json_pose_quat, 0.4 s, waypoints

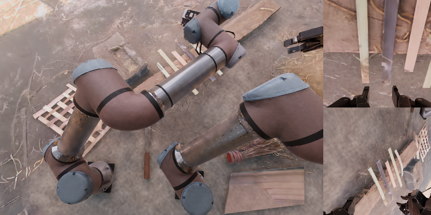R 596 -560 290, 7 72 -69, -16 70 70, 87. L 756 -190 152, 35 31 -88, -66 75 1, 42. Camera 178 -109 837, 24 5 -97, 7 -100 -4
{"right": {"position": [0.596, -0.560, 0.290], "rotation": [0.065, -0.061, 0.919, 0.385], "gripper": 0.087}, "left": {"position": [0.756, -0.190, 0.152], "rotation": [0.224, -0.340, 0.909, 0.087], "gripper": 0.042}}

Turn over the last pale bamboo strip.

{"left": {"position": [0.713, -0.138, 0.221], "rotation": [0.225, -0.342, 0.908, 0.087]}}
